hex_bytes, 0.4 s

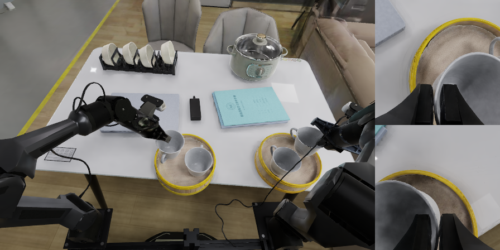R 442 537 338, 10 92 37, 78 16 -61, 6. L -76 550 373, 43 87 24, 76 -21 -61, 5. Camera 695, 1 80 60, 100 -2 0

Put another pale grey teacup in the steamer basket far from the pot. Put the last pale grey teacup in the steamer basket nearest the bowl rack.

8057FE7FB8067F27FDFFF7F27F67F27F4805808FFF
